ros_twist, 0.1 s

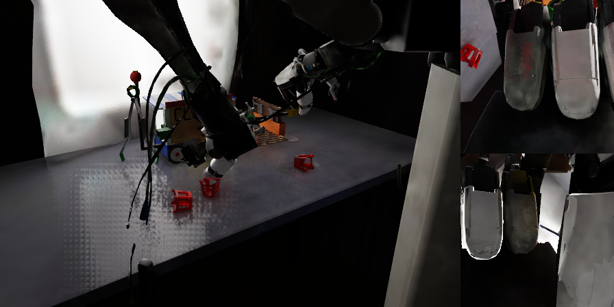R 431 -219 108, 15 10 -98, -98 17 -13, 14, tips 41 90 66, 42 50 71, 27 74 5, 41 73 -7, 56 69 -19. L 333 151 72, 20 -11 -97, 56 -80 21, 47, tips 33 -110 75, 36 -38 79, 19 -74 13, 33 -75 -2, 47 -74 -14. Camera -288 583 412, 73 -56 -38, -61 -79 0

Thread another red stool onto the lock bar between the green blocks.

right_twist: {linear: {x: 0.000, y: 0.000, z: 0.000}, angular: {x: 0.00, y: 0.00, z: 0.00}}
right_gripper: {position: 0.000}
right_thumb: {thumb_x: 0.000, thumb_y: 0.000, thumb_z: 0.000}
right_index: {index_x: 0.000, index_y: 0.000, index_z: 0.000}
right_middle: {middle_x: 0.000, middle_y: 0.000, middle_z: 0.000}
right_ring: {ring_x: 0.000, ring_y: 0.000, ring_z: 0.000}
right_little: {little_x: 0.000, little_y: 0.000, little_z: 0.000}
left_twist: {linear: {x: -0.015, y: 0.016, z: -0.020}, angular: {x: 0.11, y: 0.01, z: -0.05}}
left_gripper: {position: 0.054}
left_thumb: {thumb_x: 0.000, thumb_y: 0.000, thumb_z: 0.000}
left_index: {index_x: 0.000, index_y: 0.000, index_z: 0.000}
left_middle: {middle_x: 0.000, middle_y: 0.000, middle_z: 0.000}
left_ring: {ring_x: 0.000, ring_y: 0.000, ring_z: 0.000}
left_little: {little_x: 0.000, little_y: 0.000, little_z: 0.000}
